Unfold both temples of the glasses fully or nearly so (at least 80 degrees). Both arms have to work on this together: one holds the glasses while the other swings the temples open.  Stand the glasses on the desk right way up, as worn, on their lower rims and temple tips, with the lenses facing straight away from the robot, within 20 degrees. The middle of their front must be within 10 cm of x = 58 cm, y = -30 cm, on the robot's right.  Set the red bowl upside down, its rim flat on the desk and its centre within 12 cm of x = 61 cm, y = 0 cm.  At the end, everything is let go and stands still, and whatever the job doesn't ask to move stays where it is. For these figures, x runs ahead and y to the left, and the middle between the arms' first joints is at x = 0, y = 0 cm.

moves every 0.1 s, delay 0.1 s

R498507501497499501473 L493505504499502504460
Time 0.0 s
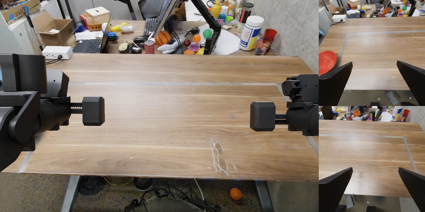C547 R574593333498566575600497506087 L445592339495565576600506502086

R496514502493498503474 L486511508497503509460
R491528503486497506488 L470522514493507518473
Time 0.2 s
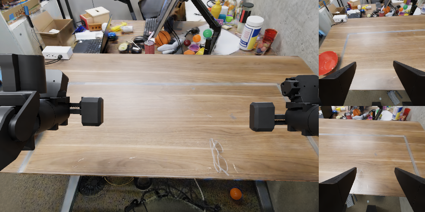C547 R573594334497568573600498507061 L443593340493565575600510501061

R488538503481496508509 L458530519490510524495
R486545500478496510500 L448535518488512526510
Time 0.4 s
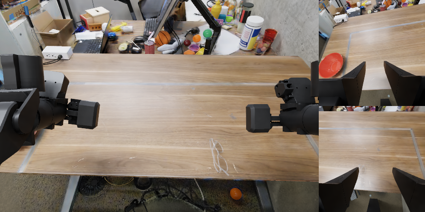C547 R572600334492575566600503509061 L436598343488568572597523494041

R485547497477497511500 L446536516487513526500
R485547493477498511500 L443537510485515524500
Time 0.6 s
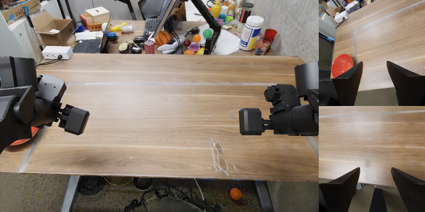C547 R569610334485584553599512510058 L426605347482572567591539483045

R486547491476498511500 L442536506484516523500
R486544489477499512500 L441536501484516521500
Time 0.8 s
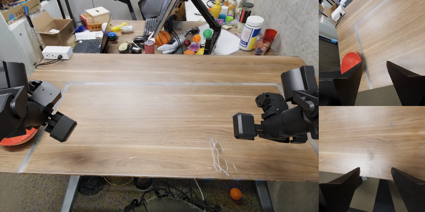C547 R566619332477590538597521509058 L414613348477576561581550469045

R486543487478500512500 L442536498484516519500
R490534489483501509500 L445534492484516516500
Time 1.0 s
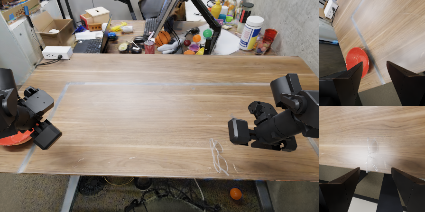C547 R563628330469592523595530505058 L403620349473579555569556454045

R492525491487501507500 L448532489484517515500
R496512496494500503500 L461524490488513510500
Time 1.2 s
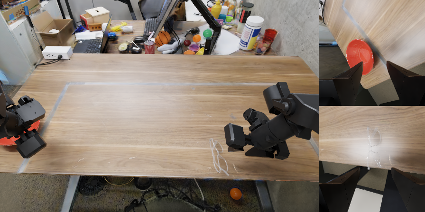C547 R561634328464592513593536500058 L392627347471582549557557440045

R499504498 L474517492491508506500
L489506497497503503500
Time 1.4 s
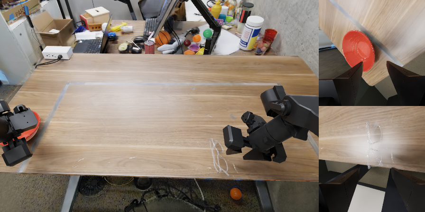C547 R561636327462592510592538498058 L385632345470584545548555431045

L497502499
hold
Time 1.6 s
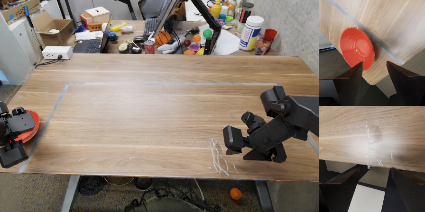C547 R561636327462592510593538498058 L383633344469584545546554429045

hold
hold
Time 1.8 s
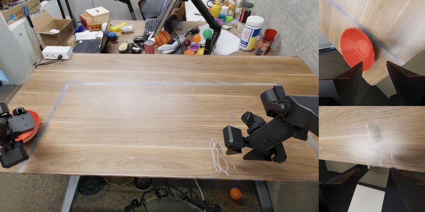C547 R561636327462592510593538498058 L383633344469584545546554429045

hold
R498504501 L498503502
R496508502 L496507503
R493518503499500501500 L494515507
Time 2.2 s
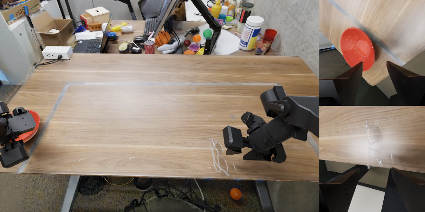C547 R560637327462592510593538499058 L383634345469584545545555430045

R490525503 L492522510
R489529503500499501500 L491525511
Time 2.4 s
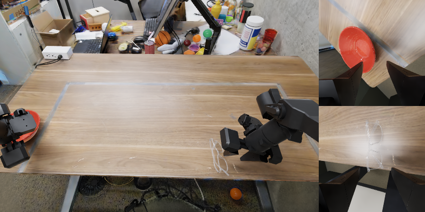C547 R559641328462592510592538499058 L381637346469584545546555430045

R489528503 L491526511
R490523503 L492522510499500500492
